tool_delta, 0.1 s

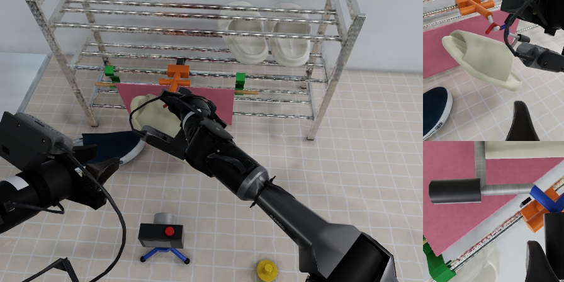R -50 510 473, -21 44 88, -81 -58 10, 36. L -176 438 277, 47 50 73, 84 0 -54, 40. Camera 764, 0 81 58, 100 0 0

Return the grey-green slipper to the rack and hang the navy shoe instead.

R503498504501501500499 L500500500500500500499
